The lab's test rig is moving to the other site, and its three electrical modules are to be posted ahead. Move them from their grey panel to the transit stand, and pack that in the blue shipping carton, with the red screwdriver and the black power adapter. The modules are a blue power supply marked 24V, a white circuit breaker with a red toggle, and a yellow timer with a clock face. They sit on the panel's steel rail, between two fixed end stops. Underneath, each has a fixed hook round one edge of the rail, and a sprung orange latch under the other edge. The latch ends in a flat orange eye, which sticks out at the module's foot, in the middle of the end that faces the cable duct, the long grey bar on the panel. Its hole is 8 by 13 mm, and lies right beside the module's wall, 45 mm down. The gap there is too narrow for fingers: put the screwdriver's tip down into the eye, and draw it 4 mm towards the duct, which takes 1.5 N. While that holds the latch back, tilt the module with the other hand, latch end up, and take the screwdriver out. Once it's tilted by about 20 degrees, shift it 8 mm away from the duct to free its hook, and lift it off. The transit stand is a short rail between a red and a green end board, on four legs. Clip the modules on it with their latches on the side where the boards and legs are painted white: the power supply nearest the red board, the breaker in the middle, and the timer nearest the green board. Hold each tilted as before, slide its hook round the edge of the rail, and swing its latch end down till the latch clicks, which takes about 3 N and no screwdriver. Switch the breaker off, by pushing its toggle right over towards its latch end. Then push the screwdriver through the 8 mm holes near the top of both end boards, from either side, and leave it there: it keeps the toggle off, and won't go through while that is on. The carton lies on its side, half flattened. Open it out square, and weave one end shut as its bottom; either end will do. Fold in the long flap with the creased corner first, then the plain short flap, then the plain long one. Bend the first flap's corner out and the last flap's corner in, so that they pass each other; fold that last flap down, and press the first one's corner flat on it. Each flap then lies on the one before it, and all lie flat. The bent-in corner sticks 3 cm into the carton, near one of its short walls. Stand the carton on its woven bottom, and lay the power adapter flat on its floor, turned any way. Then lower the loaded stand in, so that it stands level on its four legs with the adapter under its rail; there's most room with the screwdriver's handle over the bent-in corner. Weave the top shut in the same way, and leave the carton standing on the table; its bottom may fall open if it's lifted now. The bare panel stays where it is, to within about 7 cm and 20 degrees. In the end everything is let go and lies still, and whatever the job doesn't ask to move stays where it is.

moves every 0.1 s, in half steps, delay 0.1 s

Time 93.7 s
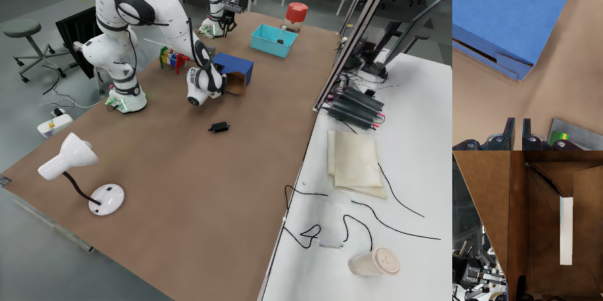C554 R509678533543501590500600500003e429566461 L506665596483590460403479492021e499546719

R515460535471500513497 L402486485522462504539
R521444546462500518497 L392484482527456505530
R523444554458500518497 L382484481526452503521
R525452552460500518497 L375484480526452503511
R529472547462502520497 L379488478526452501500
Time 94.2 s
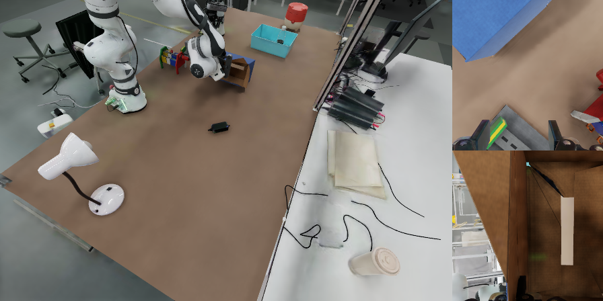C554 R513667543541532586487595471003e414554476 L480661593490596473413479456060e493546715

R531474547458500520497 L379490476524456502500
R529478553458500518497 L383494473520460500500
R529484553458500518497 L385498477518464500500
R527498548460500518497 L381502477518466498500
R521502528475500512497 L432502484510482497500
